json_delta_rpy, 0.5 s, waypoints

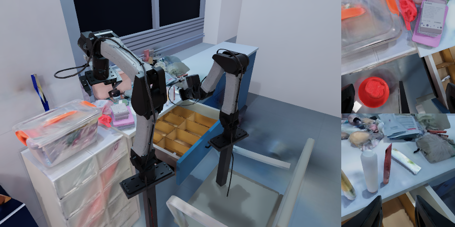R 399 -238 97, 90 -20 -39, -15 -98 16, 39. L 271 276 308, 45 -1 -89, 1 -100 2, 98. Camera -552 489 702, 70 -47 -54, -56 -83 0

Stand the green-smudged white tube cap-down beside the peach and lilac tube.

{"right": {"position": {"x": 29.9, "y": -33.1, "z": -7.0}, "rotation": {"roll": 2.8, "pitch": 10.0, "yaw": 34.4}, "grip": 0.44}, "left": {"position": {"x": 0.0, "y": -0.1, "z": 0.1}}}
